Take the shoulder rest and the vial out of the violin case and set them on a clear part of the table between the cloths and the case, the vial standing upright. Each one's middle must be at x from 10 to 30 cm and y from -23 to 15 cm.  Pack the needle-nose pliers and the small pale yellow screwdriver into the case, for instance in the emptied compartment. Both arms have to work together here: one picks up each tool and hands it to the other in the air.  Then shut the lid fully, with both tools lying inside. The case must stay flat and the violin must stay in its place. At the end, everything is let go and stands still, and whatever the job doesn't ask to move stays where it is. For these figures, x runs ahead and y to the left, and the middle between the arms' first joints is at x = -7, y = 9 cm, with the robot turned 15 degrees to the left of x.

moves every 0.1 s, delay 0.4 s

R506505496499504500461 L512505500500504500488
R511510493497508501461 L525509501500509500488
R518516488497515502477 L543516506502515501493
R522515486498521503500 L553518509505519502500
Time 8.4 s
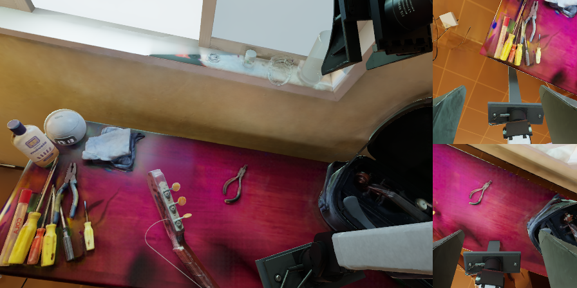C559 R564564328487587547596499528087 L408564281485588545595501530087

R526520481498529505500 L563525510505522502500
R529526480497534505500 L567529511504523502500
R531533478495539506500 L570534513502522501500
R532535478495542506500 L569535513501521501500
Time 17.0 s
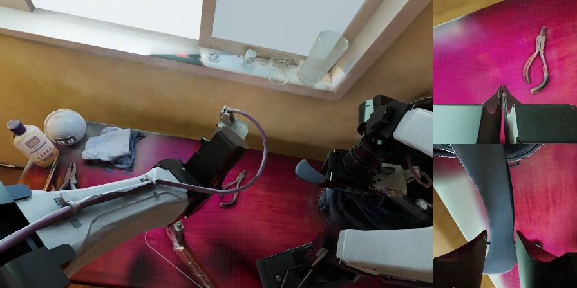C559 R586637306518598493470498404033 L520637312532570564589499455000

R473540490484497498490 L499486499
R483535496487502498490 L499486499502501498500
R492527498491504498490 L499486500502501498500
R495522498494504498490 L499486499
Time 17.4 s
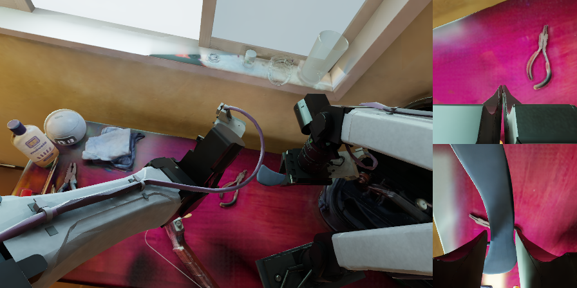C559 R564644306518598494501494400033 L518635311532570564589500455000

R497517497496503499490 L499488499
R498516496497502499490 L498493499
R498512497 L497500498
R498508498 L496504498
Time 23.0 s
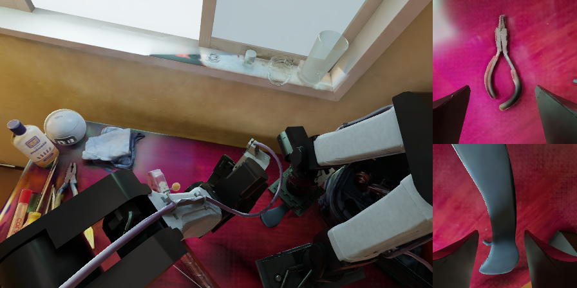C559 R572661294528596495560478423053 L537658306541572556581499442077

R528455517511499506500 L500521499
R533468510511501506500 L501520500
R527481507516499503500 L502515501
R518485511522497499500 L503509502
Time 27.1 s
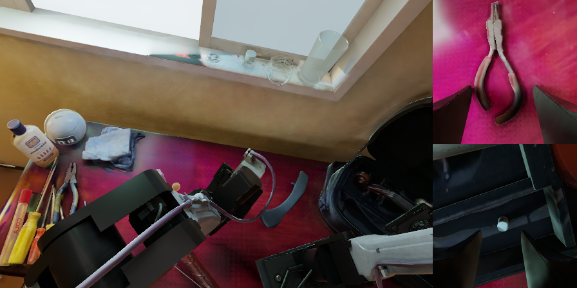C559 R642652276547583529553499415046 L538669305543572554580499439072

R499510497499502502500 L494500499
R497509497499502502500 L494501499
R498506497499502502500 L495500500
R496506498499502502500 L495500500
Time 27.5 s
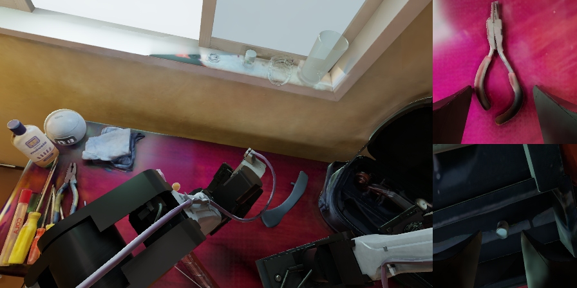C559 R643657276546584529553500415046 L538669305542573554580499439072

R496507497499502502500 L495500500
R495507497499502503500 L495500500
R496506498499502502500 L496500500
R497504498 L496500500
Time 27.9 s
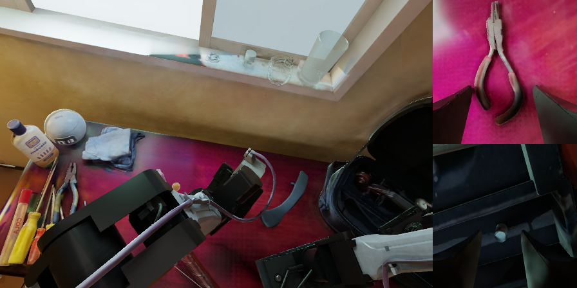C559 R643657276546584529553500415046 L538669305542573554580499439072

R498503498 L496500500
R498502499 L496500500
R497502499 L496500499
R498501500 L497500499
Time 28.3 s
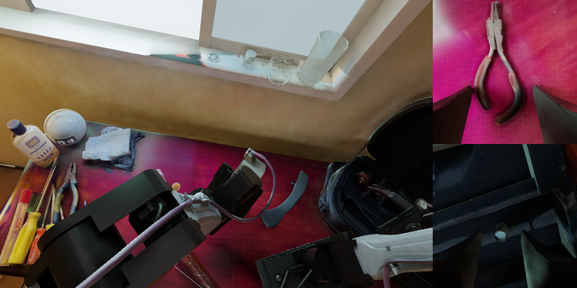C559 R643658276545585528553500415046 L538669305542573554580499439072

R497501500
R497501500
R497501500
R497501500
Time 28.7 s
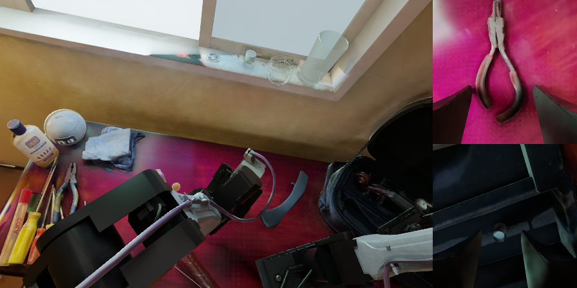C559 R643659276545585527551500414046 L537669305541573554580500440072

R498501500
hold
hold
hold
R500500501500500500460 L500500501501501501474
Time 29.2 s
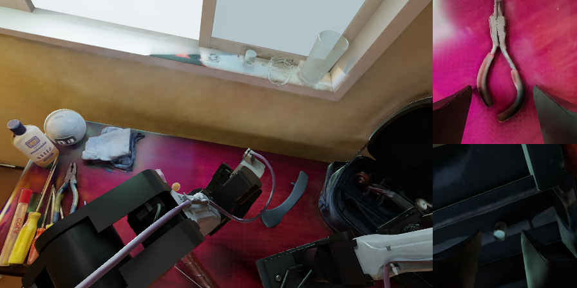C559 R643659276545585527551500414046 L537669305541573554580500440072

R500499501500500500460 L499500501501501501474
R500499501500500500475 L499500502501500501484
R500499500500500500488 L500500501501500501490
R500499500500500500488 L500500501501500501490
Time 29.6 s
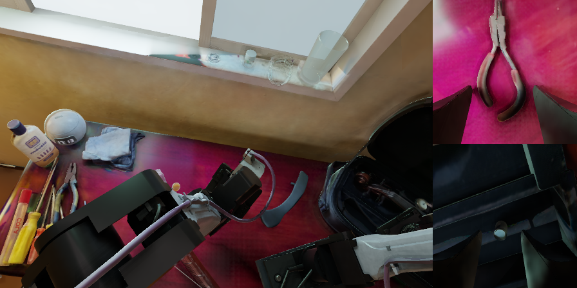C559 R642659276545585527551500414036 L537669305541573554580500440067

R500499500500500500488 L499500501501500501490
L499500502
hold
hold
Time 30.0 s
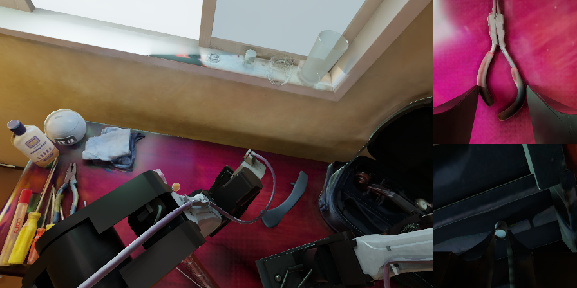C559 R642659275545585527551500414013 L537669305541573555580501439056

hold
R508487502501500497490 L500494501
R515475503502500493490 L501488501500500499490
R516460508502498491490 L503476503501500498490
R514450513502497490490 L508464505502500496490
R497455520502497495490 L506454506502500495490
R482463526502498499490 L505445507502499494490
R470474539504499499490 L503431515504497491490
R467480551506500497490 L503420524507495487490
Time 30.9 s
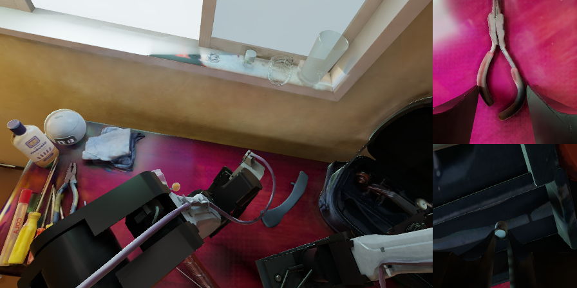C559 R642653276546585527552500414013 L535669303537576554580503440057

R455491555507501500490 L496414532510492484490
R447500552506502503490 L489415533511490483490
R444503548506503504490 L485423528510490485490
R444502548506503504490 L486428524509490486490
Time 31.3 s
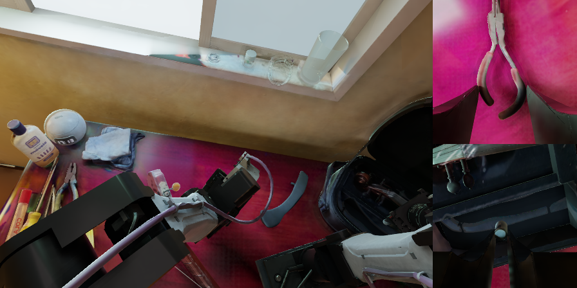C559 R634642286545583532557501418013 L527664299530581550580507440057

R443501548506504504490 L495438521508492486490
R442501549506504504490 L502444519508494486490
R440509543503505503490 L512452518507496486490
R440511543502506502490 L518456517507498486490
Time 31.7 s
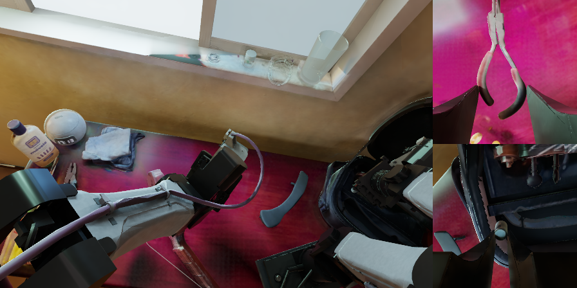C559 R615641306540582541565507424013 L517649305528577557585507448057

R442521535500507499490 L520458517507498486490
R445529529498509497490 L520458517507498486490
R461535518498512495490 L520458517507498486490
R475535514499516493490 L520458517507498486490
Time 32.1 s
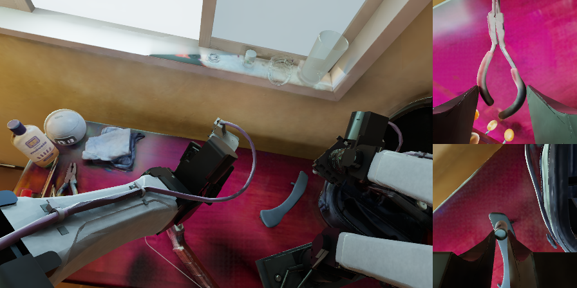C559 R591645319532585543570510429013 L512643306527576560587507452057

R490528510501516493490 L520458517507498486490
R497521511503513494490 L519462516506499487490
R503515508503509496490 L517470514505499490490
R504514506503506497490 L512483507502500494490
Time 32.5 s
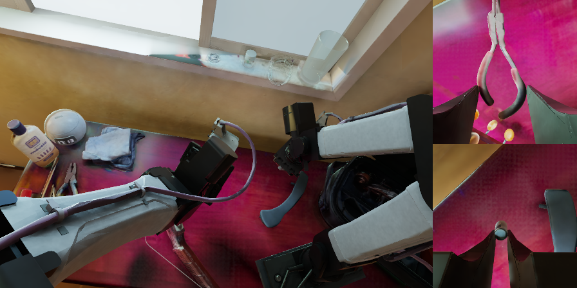C559 R573657324534588534569502427013 L513642306527576560587507452057

R502511506503503497490 L506495502
R502508506502502497490 L502501499
R502504505501501497490 L501502499
R501503505
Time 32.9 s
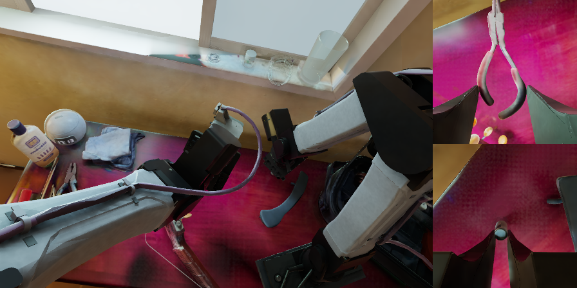C559 R571665324541587528560498420013 L517633311533569564589501454057

R501503505
R501503505
R501503505
R501503504
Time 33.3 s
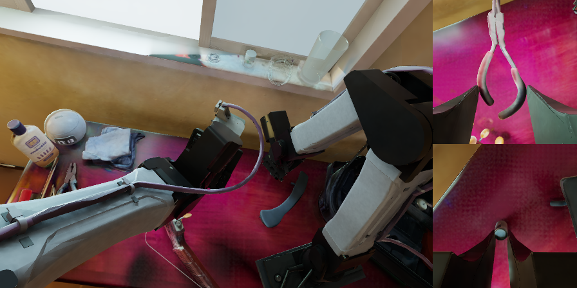C559 R571667324542586528558498419013 L518632311534569564589499454057

R501503503
R500503503
R500503502
R500503501
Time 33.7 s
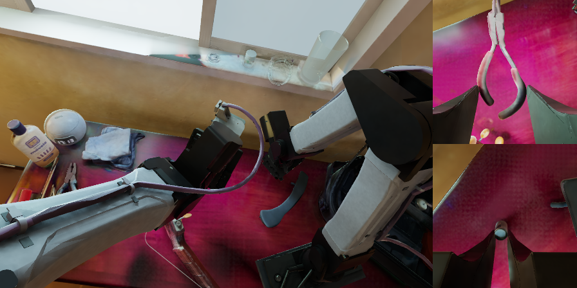C559 R572667324543586529558498419013 L518632311534569564589499454057

R500503501
R499503501
R499503501
R499503501
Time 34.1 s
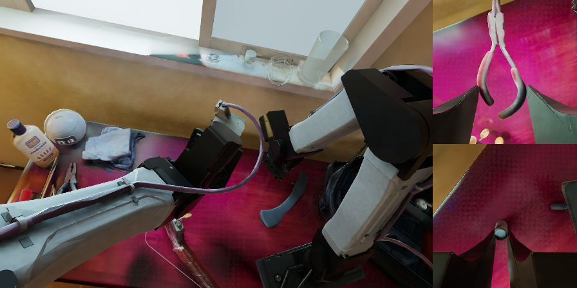C559 R572667325544585529558498419013 L518632311534569564589499454057

R500502501
R499502501
R499503501
R500500501500500500540 L499502500
R500498500501500500540 L498502499
R499491503502500501540 L496501499500501500490
R499484506504500501518 L494501499500502500490
R499467511506501503512 L501493499501511500490
R499451517509502505500 L507485499502520499490
R495435518512504510500 L513481494502530499490
R492426517513505514500 L518476489503537498490
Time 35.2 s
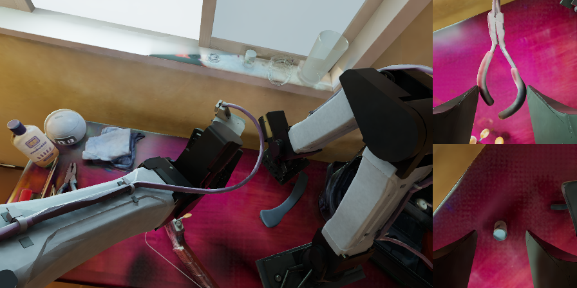C559 R572667325545585528558497419061 L518632311534569564589499454057

R481422510510503518500 L518476487503534498490
R471422506508500521500 L516478486503530498490
R457432502501496522500 L510485488502520498490
R448441500495493522500 L504491490501513499490
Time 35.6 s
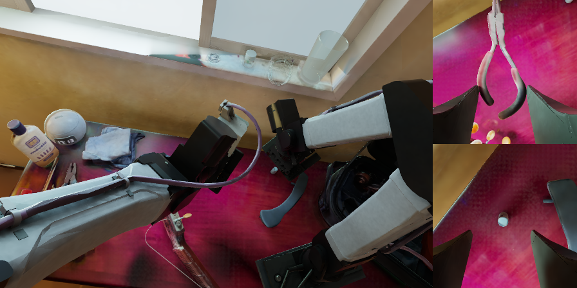C559 R572654326542586531556502417068 L519632310544570557580499440057

R439454498487492520500 L500491494501507498490
R436463497483491518500 L499491496501505498490
R441478494481493515500 L498490497501503498490
R448486489482494513500 L498491498501503498490
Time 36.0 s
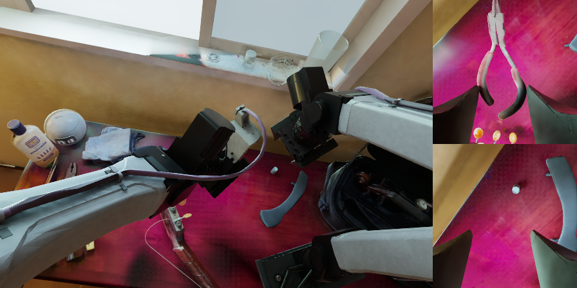C559 R565631325528591530554511417068 L523630306556570544562499422057

R462503482486497509500 L498491498501502498490
R472515478490500506500 L498491498
R481520480494502504500 L498492498
R487522483496502502500 L498497497
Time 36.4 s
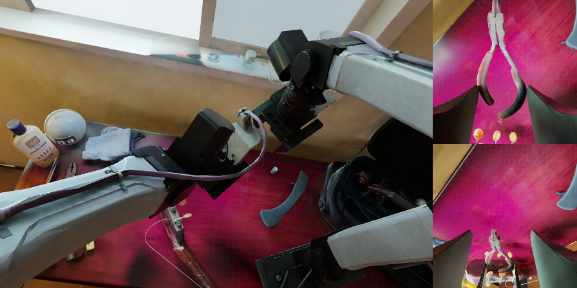C559 R547621323513599511560501420068 L523630306558570542560499420057

R490514492499502502500 L497503496
R493507497500502503500 L497506496
R495502498500501503500 L497505497
R498502495 L499502499
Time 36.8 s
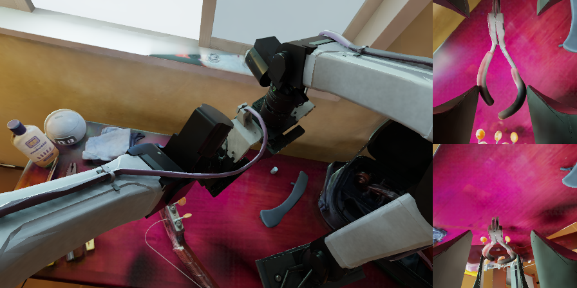C559 R539625318508600502562497421068 L524627306560568543559499419057

R499502493 L499502500
R499501493
R499501494
R499501494
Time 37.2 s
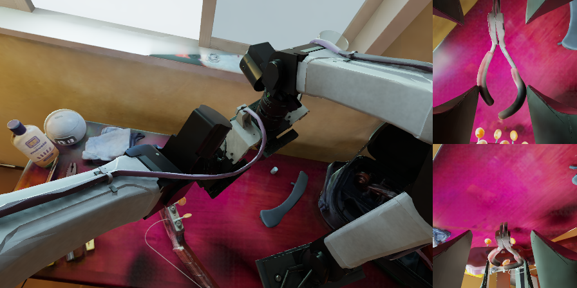C559 R537627319507600504560499420068 L523627305560568542558498419057

R499500495
R499499497
R499498499
R500498499
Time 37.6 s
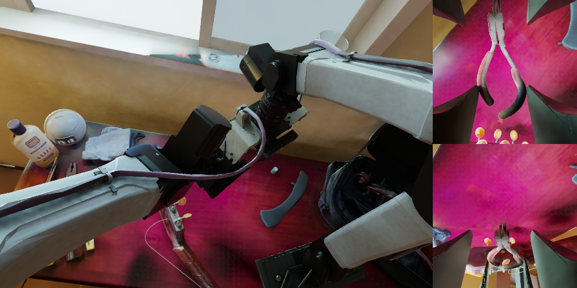C559 R537627318506600503560498420068 L523627305560568542558498419057

hold
R500498500
R500498501
R500498501
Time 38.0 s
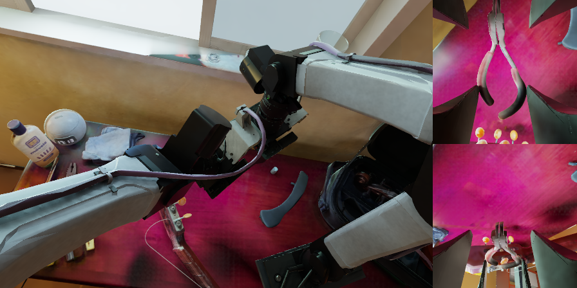C559 R537628317506600501560498420068 L523627305560568542558498419057

R500498500
hold
hold
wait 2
R497501500500500499460
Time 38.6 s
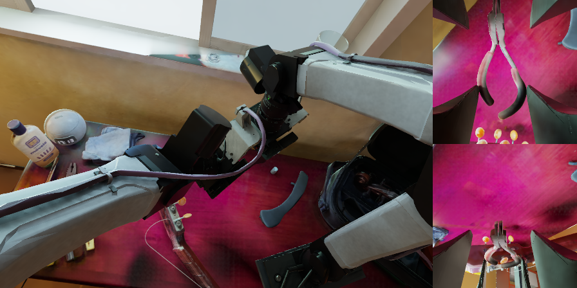C559 R537628317505600502560498420068 L523627305560568542558498419057

R495502500500499499460
R496502500500500499460
R499502502500501499471
R501502502500502499479
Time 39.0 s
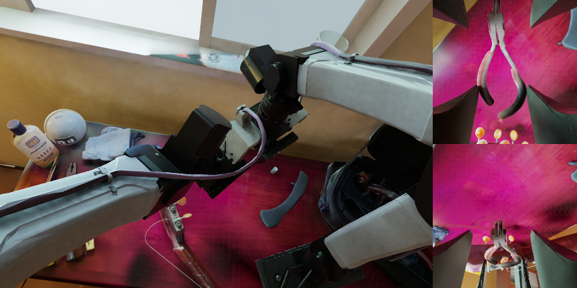C559 R537627317505600502560498420060 L523627305560568542558498419057

R501502502500502499484
R501502502500502499484
R501502502499502499484
R501502502
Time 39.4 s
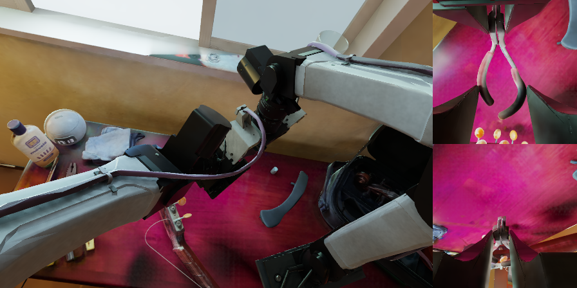C559 R535627317505600502562499421018 L523627305560568541558498419057

R501502502
R501501502
R501501502
R500501503
R500500504
R500500503
R501499503
R501499502
R501499502
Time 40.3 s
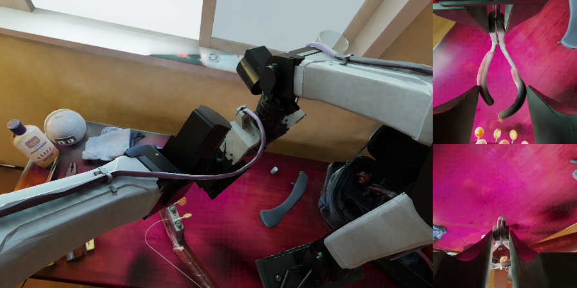C559 R535628316505600501561498421018 L523628305560568541558498419057

R501499503 L500499500500500500514
R501498504 L500499500500500500512
R504497508502502501490 L498500498500500500509
R506495510502501502490 L496501496
R517499506500499502490 L491497496499499501500
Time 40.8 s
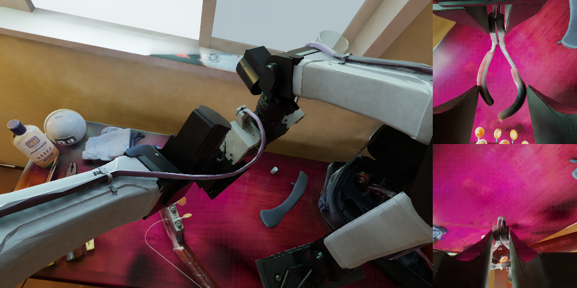C559 R535628316506600501561497421018 L523628305560568541558498418057

R525502502498497501490 L485492496
R538502497498498502490 L474485497500495499500
R548501492499499503490 L466481498500492499500
R557501476501504504490 L449485500497485499500
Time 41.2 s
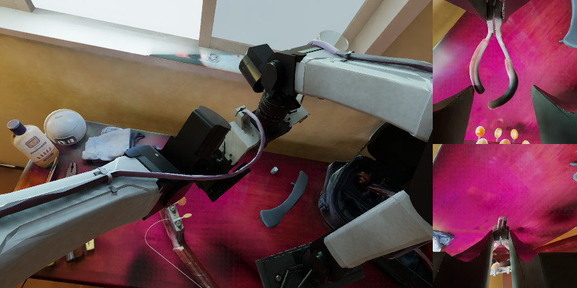C559 R537628319507600502556497417017 L522628305560569542558499419068

R558500465504508505490 L437490503495478498500
R558501456506513505490 L425496501493472498500
R557504456507517505490 L422499498493468497500
R556506456508521504490 L422502489493467497500
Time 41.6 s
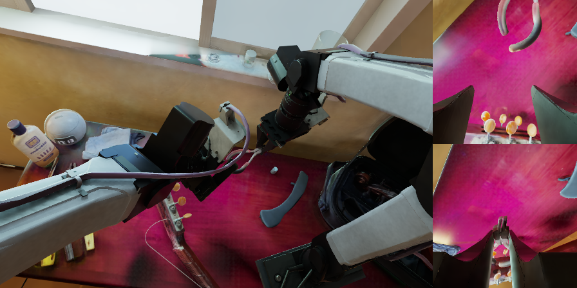C559 R551629321508600500546497411017 L513625305556570544563498423068

R554508456508524503490 L422505482492467497500
R553509458507527503490 L425517473489466498500
R553509460506528503490 L429527468487466498500
R557505466506527502490 L437541463483467499500
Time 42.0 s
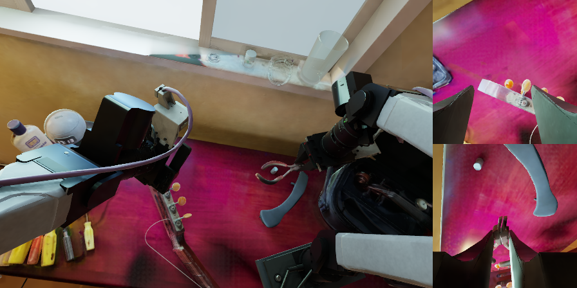C559 R574630310508599506519504402017 L489624306542572554583492445068

R561500470506525501490 L444548463479468500500
R555505473504520504490 L458548473478471501500
R551509477503515506490 L468548484477473501500
R544516482503508508490 L477553483475477502500
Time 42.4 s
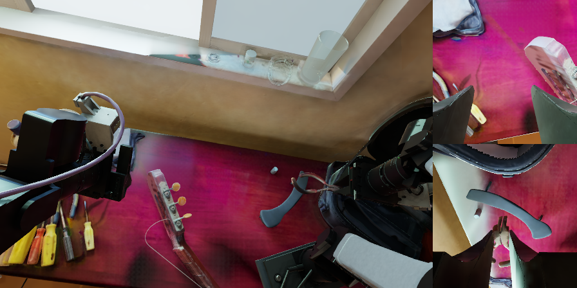C559 R598631297513599508474512404017 L463630298522579557597487480068

R540521485503504510490 L482551487476479503500
R536521490504499508490 L488535495484484503500
R535520493505497506490 L492523498489487502500
R522514497506494504490 L495511498495492502500
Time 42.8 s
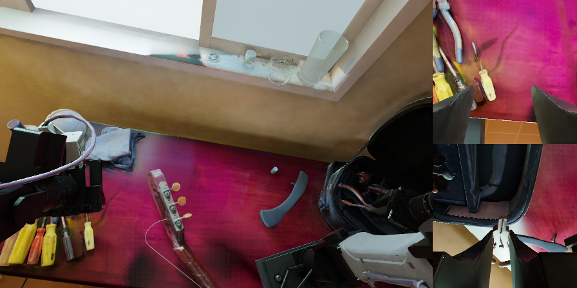C559 R619635286512599503441509420017 L449646289506592539598488514068

R510510500506493503490 L497506497497495502500
R500504504506492502490 L498504497498498501500
R499500506506492501490 L499503497
R499497506506492500490 L499503497
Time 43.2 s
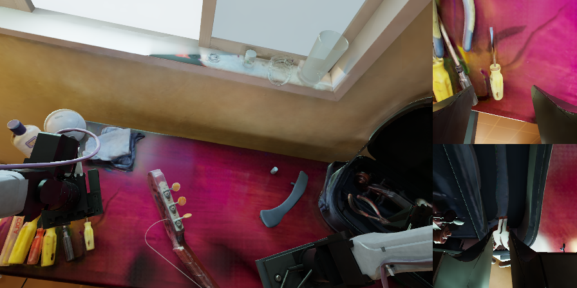C559 R632643280503600500432502426017 L446658284499598521595495530068

R499497506505493500490 L499503497
R498498506505493500490 L499503497
R498498506505493500490 L499503497
R498498505504494500490 L499503497
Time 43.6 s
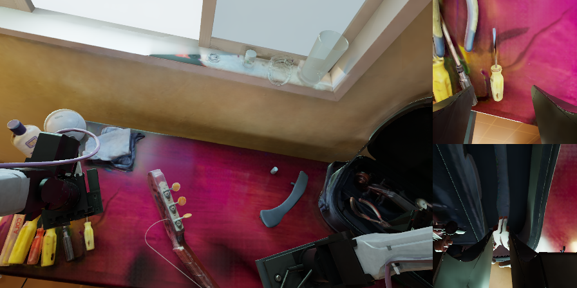C559 R634645279501600501433501426017 L445658285498598520594495533068

R499498503503495500490 L499502498
R500499502502497500490 L499501499
hold
hold
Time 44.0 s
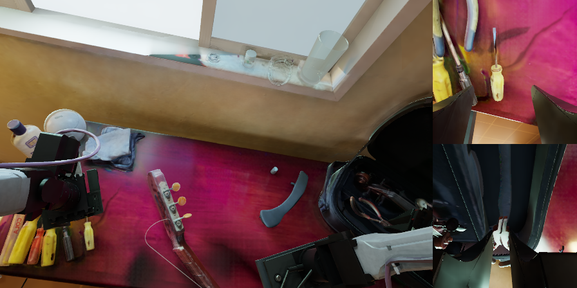C559 R634645280500600503435503424017 L445659284498598520594496533068

hold
hold
R500507499499500501490 L498504498498499500470
R498515498499499503490 L496509496497499500470
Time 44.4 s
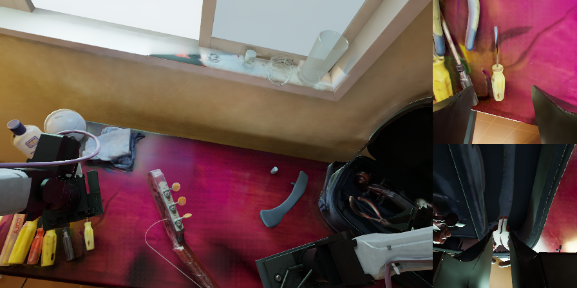C559 R633645281500600506438504422017 L445659284497598519594496533068

R497523498498499505490 L496514495496499501482
R496527498498499506490 L498515495496500501500
R496525498498499505490 L500514498
R496522498499500504490 L502512502500501500500
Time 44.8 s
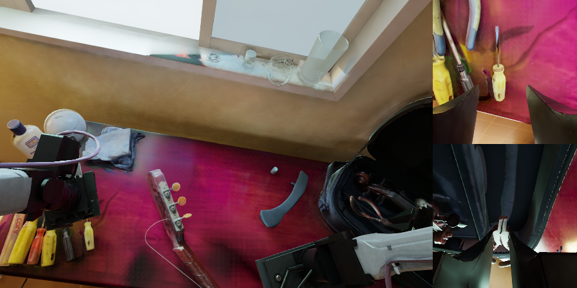C559 R634645281500600506438505422017 L445660283497598518594497534047

R496519498499500503490 L502510502
R495518498499500503490 L503510501499501500500
R495518499499500504490 L503509501
R495518499499500503490 L503509503
